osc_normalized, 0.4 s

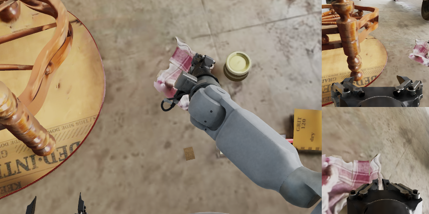R 641 -193 91, 75 -12 -65, 49 -57 66, 9. L 307 214 240, 81 -11 -57, -13 -99 0, 97. Camera 124 22 1246, 32 -7 -95, -21 -98 0

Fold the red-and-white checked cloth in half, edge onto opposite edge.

[-0.169, 0.205, -0.006, -0.087, -0.072, 0.006, 1.00, 0.000, 0.000, 0.000, 0.000, 0.000, 0.000, -1.00]
